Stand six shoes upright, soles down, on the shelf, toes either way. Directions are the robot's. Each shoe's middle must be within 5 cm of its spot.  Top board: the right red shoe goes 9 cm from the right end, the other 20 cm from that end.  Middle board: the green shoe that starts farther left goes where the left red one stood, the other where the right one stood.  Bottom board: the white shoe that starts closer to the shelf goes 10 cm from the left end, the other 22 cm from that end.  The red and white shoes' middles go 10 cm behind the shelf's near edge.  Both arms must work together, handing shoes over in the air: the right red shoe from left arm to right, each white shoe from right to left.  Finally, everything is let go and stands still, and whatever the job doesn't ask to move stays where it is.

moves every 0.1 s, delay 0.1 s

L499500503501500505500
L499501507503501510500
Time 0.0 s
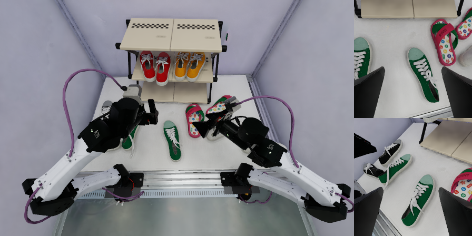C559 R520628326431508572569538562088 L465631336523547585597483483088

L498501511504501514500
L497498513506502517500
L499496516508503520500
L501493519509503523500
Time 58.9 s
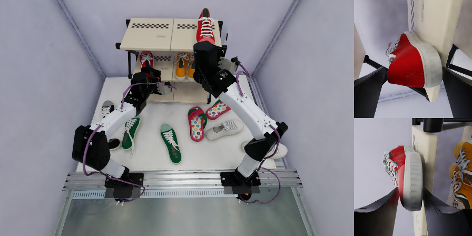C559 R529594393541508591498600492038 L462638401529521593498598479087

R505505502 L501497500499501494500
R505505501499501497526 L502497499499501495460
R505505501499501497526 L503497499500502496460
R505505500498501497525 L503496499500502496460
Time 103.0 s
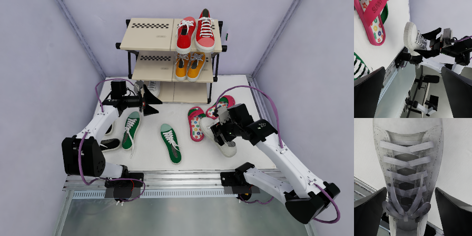C559 R550670324465585540580505559076 L476648353593529523531405495087

R452467512513468511490 L516505469489520499500
R452467512512469511490 L517504469490519499500
R453468510512469511490 L517505469489518499500
R460469510511476512490 L512506472489514499500
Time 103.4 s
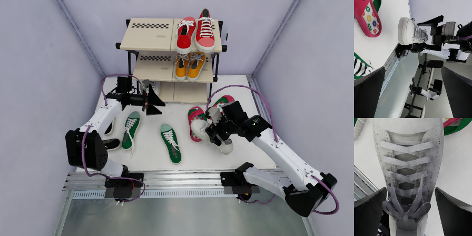C559 R542669324455584531563505578076 L480647349595530508530405488087

R463470510511479512490 L512505474489512499500
R466470509510482512490 L511505476489511499500
R467470509510483512490 L513504477489510499500
R470470509509487512490 L510503479488508499500
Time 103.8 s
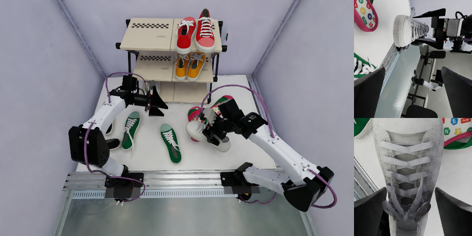C559 R537668324450583525550504586076 L483647346595530499530406485087

R472471508509488512490 L508504480488507500500
R472471509509489512490 L508504481488506500500
R471471508508489512490 L510504481489507500500
R471472508508489512490 L510505480488507500500
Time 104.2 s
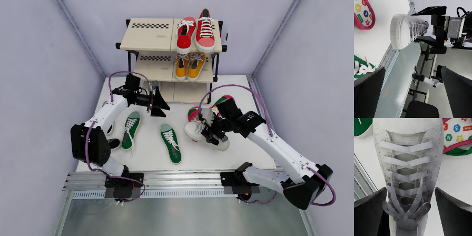C559 R536668324449583523545504589076 L486647345595530495529406484087

R472472509508490512490 L508505481488506500500
R474472508508491512490 L505505483488505500500
R475472509508492512490 L503504484488504500500
R475471508507493512490 L502504485489503500500
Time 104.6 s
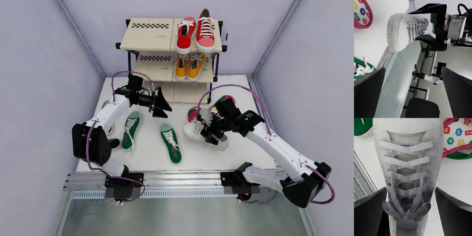C559 R534668324448583521542503591076 L487647343595530492529406483087

R476471508507493512490 L502504485489503500500
R476472508507494512490 L502504485489503500500
R479475507507494511490 L502504485489503500500
R484483505505496508490 L502504486489503500500
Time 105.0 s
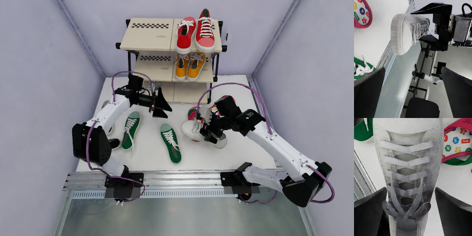C559 R531664326443580522539502592076 L488647343595530492528406483087

R491491502502497505490 L501505488490502500500
R496496501 L499505492491501500500
L499505495494500500500
L499504497496500501500
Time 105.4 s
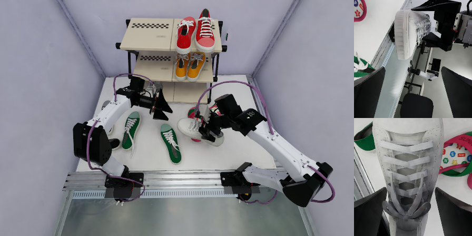C559 R528661326438575522535502594076 L488647340595529488527404489087

R502501501 L499503499
R502501501
R502501501
hold
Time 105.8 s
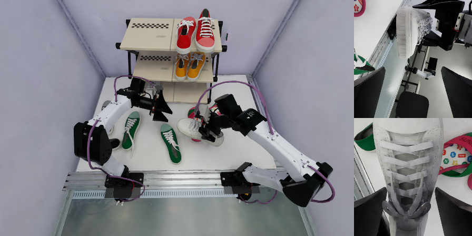C559 R528661326438575522535502594076 L488648339595529486528404492087

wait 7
L509504503
L517508504502500501500
L523513502
L525519499500501502500
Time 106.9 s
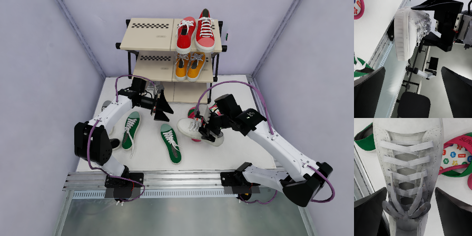C559 R528661326438575522535502594076 L492649339595528485527404490087

L525520499499499503500
L523516500500499503500
L518512501500498502500
L515509501501497502500
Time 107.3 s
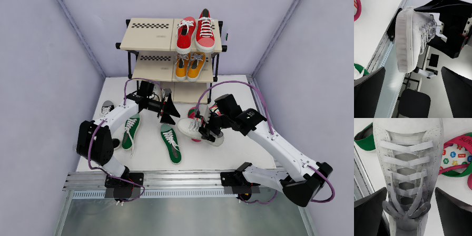C559 R528661326438575522535502594076 L498652337594529482527404491087

L513509501500497502500
L512509500500497502500
L510506501501497502500
L508506501501497502500
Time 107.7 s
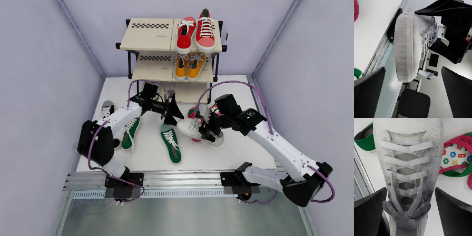C559 R528661326438575522535502594076 L502654336594529481528404491087

L508506500501497502500
L508507498
L508507497
L506505499
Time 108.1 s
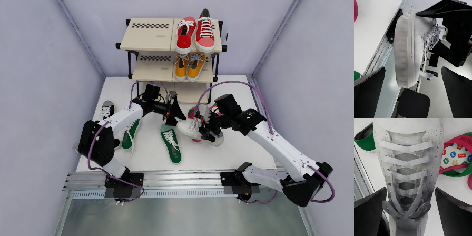C559 R528661326438575522535502594076 L504655335594529481528404492087

L504503501
L502501502502498501500
L501501502502498501460
L501501501502498501460
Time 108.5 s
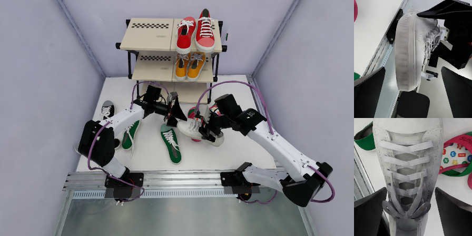C559 R528661326438575522535502594076 L505656334594530481529405492076

L501501501501498501460
L501500501501498501460
L501499500501499500460
L501497499501500499460
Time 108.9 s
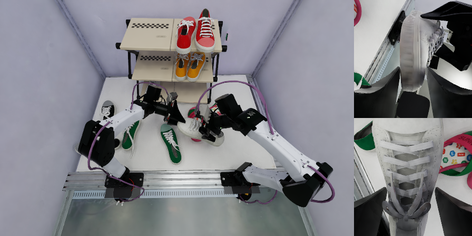C559 R528661327438575522536502593076 L505657335594531483530405492040

L501497499501500499460
L500496499501500499460
L500496500
L500496500
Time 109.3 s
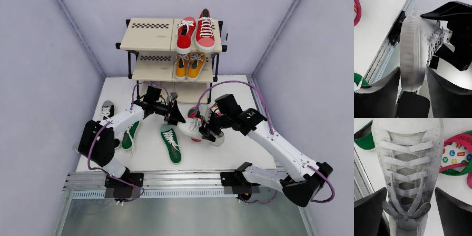C559 R528661327438576522535502594076 L505657335594531483530405492040

L500496500
L500496500
L500497500
L500497500
L500497500
L500497499
L500497499
L500497499
R499500499500500500460 L500497499
R500501499500501500460 L500497498
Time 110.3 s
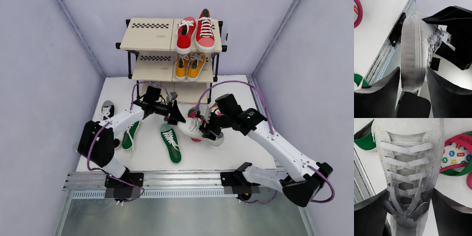C559 R528661327438575522535502593063 L505657335594532485531405492040

R500501499500501500460 L500498498
R500501500500500500525 L500498498
R500501500500501500525 L500498498
R500501500500501500524 L500498498
